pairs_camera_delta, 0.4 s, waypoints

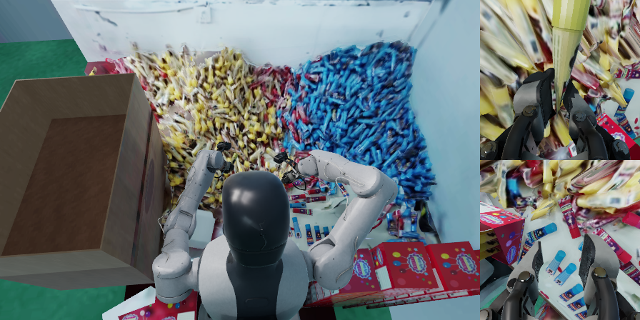R 213 103 1347, -44 37 82, 72 -39 57, 42. L -50 46 1438, 35 21 91, 92 9 -37, 6. Camera 1410, -1 -52 -85

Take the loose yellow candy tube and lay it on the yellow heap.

R: position x=+87 y=+81 z=+8 rotation rx=+4.1 ry=-2.7 rz=-29.3 grip=+1 | L: position x=-25 y=+21 z=+41 rotation rx=-0.1 ry=-12.9 rz=+8.7 grip=-6
